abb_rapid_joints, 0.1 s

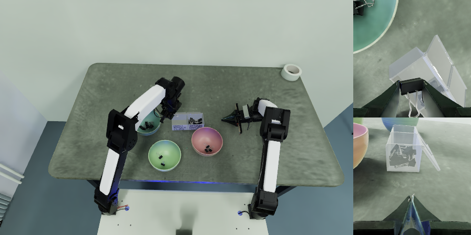R joints -9 150 112 -81 -74 -126, 444 -209 27, 1 97 -25, 100 1 7, 0. L joints -32 126 117 -70 -3 -91, 411 59 107, 16 -7 -98, 85 -49 17, 25. Camera -162 34 922, 56 0 -83, 2 -100 1
T_ROB_R: MoveAbsJ [-8.9,149.9,112.1,-80.6,-74.3,-125.8], vmax, fine, tool0;
T_ROB_R: g_MoveTo 0.0;
T_ROB_L: MoveAbsJ [-31.6,125.7,116.9,-69.7,-2.6,-91.0], vmax, fine, tool0;
T_ROB_L: g_MoveTo 25.4;

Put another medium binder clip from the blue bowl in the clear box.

T_ROB_L: MoveAbsJ [-33.8,129.6,122.5,-70.0,-1.4,-104.6], vmax, fine, tool0;
T_ROB_L: g_MoveTo 0.0;
